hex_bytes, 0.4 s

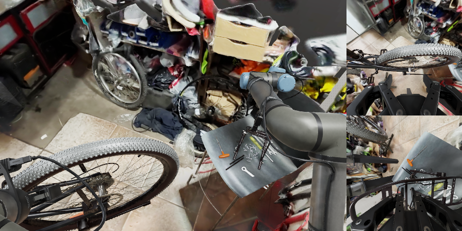R 424 985 644, -25 80 -55, 34 60 72, 23. L -346 575 174, -18 88 45, 94 1 35, 87. Camera 1184, 0 80 60, 100 0 0

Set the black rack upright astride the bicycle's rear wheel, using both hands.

7FF7FC863800800800BC6800800800800800800006
